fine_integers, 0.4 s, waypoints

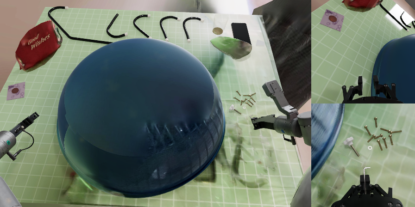R 541 -143 36, 57 28 -77, 45 -89 1, 2. L 461 645 92, 84 0 -55, 34 -79 51, 23. Camera 17 187 858, 57 4 -82, 6 -100 0
54112,-14262,3633,-27482,-6623,-9816,207,46091,64525,9211,23884,8168,12889,2268

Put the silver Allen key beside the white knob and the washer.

54948,-14205,2492,-27436,-6462,-9954,0,46085,64524,9196,23876,8180,12888,2154
